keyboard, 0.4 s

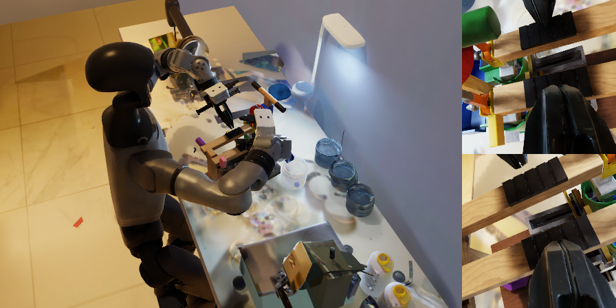R 45 861 799, -37 66 66, 93 25 26, 0. L 0 847 859, 46 68 -57, -88 24 -42, 0. Camera 1028, 0 75 67, 100 0 0

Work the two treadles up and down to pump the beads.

R> f8
